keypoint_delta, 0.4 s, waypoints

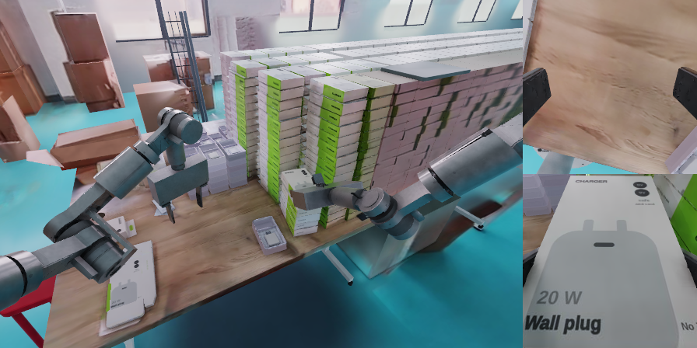R 141 492 619, -24 55 80, 96 0 29, 86. L -242 548 590, -6 100 5, 69 0 73, 94. Base. Camera 680, 0 57 82, 100 0 0

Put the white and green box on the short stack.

R500524528507502503500501497 L500500500
